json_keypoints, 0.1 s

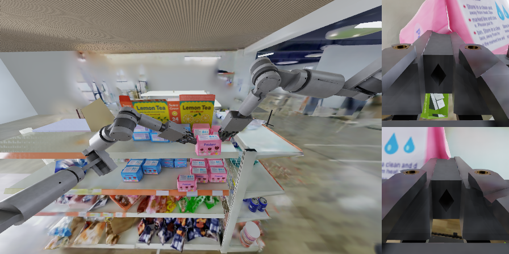R 598 -161 476, 50 15 -85, 12 -99 -10, 0. L 592 -12 463, 40 -69 -60, -30 -72 62, 0. Base. Camera 96 -1 792, 90 2 -44, 1 -100 -1
{"right": {"points": [537.7, -178.9, 578.8, 596.5, -151.0, 477.5, 599.0, -170.8, 475.4]}, "left": {"points": [544.0, 70.9, 535.5, 589.0, -19.3, 469.6, 595.0, -4.9, 457.1]}, "base": [0.0, 0.0, 0.000]}

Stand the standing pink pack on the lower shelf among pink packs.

{"right": {"points": [526.2, -180.4, 578.7, 585.3, -152.2, 477.6, 587.5, -172.0, 475.4]}, "left": {"points": [534.6, 68.9, 536.4, 579.4, -20.7, 469.5, 585.5, -6.2, 457.2]}}
